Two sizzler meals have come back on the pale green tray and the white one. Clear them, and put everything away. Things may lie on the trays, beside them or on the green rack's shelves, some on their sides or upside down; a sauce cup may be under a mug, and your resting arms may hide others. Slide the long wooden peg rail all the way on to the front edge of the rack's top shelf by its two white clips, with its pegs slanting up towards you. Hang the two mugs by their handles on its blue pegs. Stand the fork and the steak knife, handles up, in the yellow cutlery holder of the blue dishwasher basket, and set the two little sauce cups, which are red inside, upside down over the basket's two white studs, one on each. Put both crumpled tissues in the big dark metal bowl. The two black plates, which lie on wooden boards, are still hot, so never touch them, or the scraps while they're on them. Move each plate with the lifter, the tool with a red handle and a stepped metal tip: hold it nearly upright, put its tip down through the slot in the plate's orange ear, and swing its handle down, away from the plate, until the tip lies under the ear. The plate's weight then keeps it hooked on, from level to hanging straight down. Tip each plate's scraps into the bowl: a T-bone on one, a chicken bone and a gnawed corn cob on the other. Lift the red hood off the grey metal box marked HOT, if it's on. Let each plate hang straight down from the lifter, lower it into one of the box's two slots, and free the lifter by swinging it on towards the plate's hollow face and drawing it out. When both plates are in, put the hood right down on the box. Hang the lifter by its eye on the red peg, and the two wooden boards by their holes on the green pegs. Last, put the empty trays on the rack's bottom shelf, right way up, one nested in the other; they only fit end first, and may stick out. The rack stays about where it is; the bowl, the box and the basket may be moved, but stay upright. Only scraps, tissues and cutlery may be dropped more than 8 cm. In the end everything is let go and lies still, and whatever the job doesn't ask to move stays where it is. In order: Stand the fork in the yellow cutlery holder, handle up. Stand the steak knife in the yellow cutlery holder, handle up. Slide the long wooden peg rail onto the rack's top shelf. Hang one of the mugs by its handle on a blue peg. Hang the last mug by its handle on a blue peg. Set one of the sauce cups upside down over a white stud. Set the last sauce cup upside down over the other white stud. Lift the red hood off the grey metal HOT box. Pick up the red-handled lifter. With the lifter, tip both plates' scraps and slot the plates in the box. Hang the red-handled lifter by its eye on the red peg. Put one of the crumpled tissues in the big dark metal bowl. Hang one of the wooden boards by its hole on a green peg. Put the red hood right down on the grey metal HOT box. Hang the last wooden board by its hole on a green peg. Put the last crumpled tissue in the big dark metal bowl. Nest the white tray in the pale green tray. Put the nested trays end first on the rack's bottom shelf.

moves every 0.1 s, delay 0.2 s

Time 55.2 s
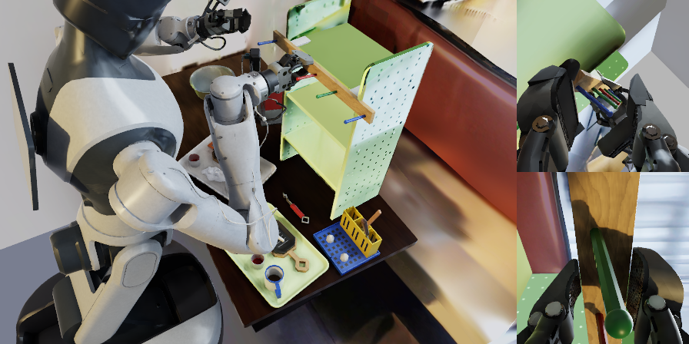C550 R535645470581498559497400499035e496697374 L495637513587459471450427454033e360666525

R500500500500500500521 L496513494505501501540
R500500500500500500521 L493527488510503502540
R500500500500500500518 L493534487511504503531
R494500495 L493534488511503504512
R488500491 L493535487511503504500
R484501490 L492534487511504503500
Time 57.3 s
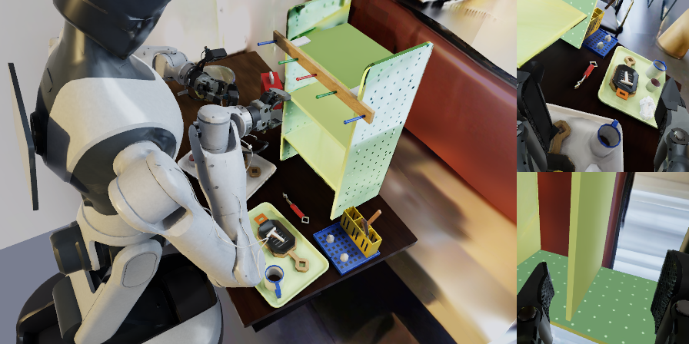C550 R520675459569529566514405528077e489703356 L481695489578510438445464425077e355673517

R498538496489496506500e514489486 L492532485510504503500e500498502
R498538495489497506500e519485486 L492534486512504504500
R500536493488497504500 L492532486512504503500
R498536494488497505500 L492531485511504503500
R497536492488498506500 L492532485510504503500
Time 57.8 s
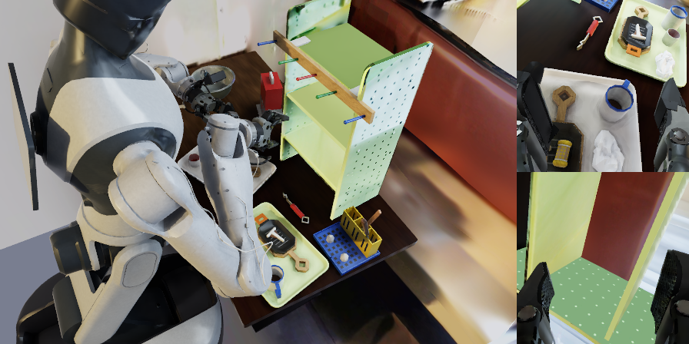C550 R518694457560549563521414547077e492700349 L476713482572528437441477423077e355674516

R496536491488498507500e515488495 L493532485511504503500e502501501
R496535491488498507500e520484495 L493532486511503503500e503500502
R500532488488499504500 L492532485511504503500
R498532487489500505500 L493532485510504503500
R495533486488500506500e511490499 L495531485510504502500
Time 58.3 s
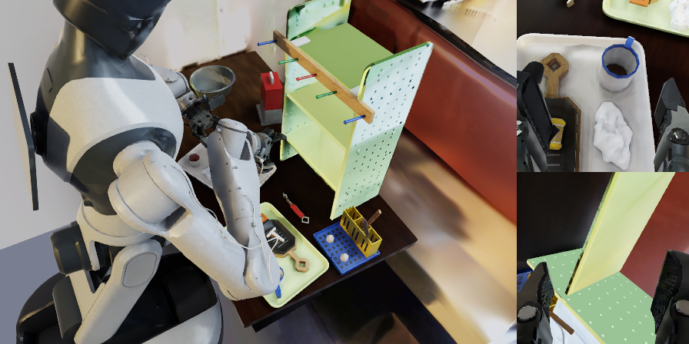C550 R516712453550568553528429565077e497696347 L472730475566544439437490423077e356677514

R494532484488501507500e515487498 L501531483509503502500
R498528481488501506500 L507530481506502502500
R497527481489502506500 L510527480505502501500
R495525477489503507500e529468497 L506515489503501501500
R497522472489504506500 L503504496
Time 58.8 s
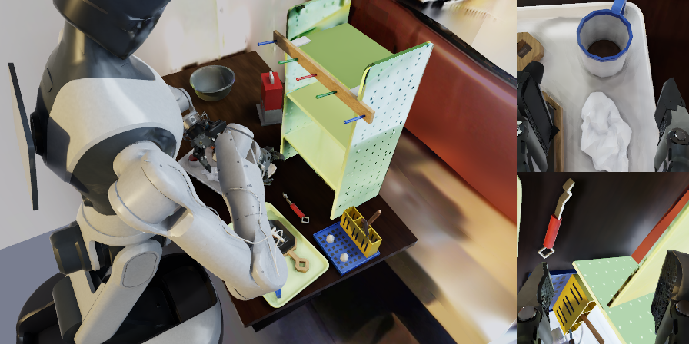C550 R513728445541583537537447577077e501691346 L472746467560556444432499427077e359684510

R501518474490504505500
R497516471491505506500e515476494
R496513467492507507500
R496511467492506506500
R494506466494507507500e506481485
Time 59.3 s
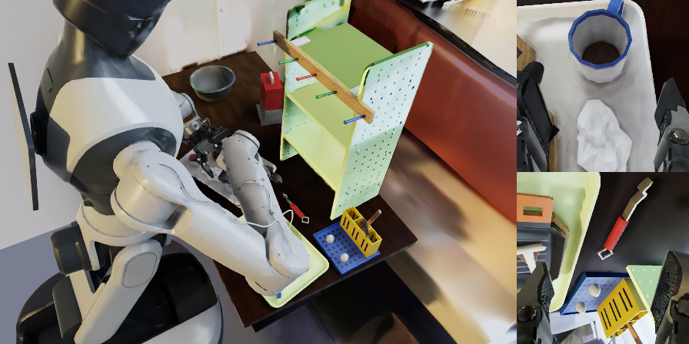C550 R510738432531593519550467580077e511679344 L473748465560558444432500427077e361687508

R493502464495508507500
R495501463495509507500
R497501476497506504500
R498499476498506504500e502479483
R494499469498508507500e500473476
